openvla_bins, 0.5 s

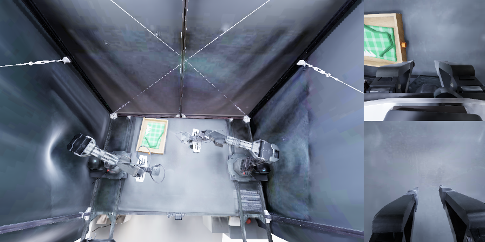R 50 164 1066, -45 38 81, 3 -90 44, 25. L -245 297 1026, 1 19 98, -12 98 -19, 35. Camera 1245, 3 -44 -90

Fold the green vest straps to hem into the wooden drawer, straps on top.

done
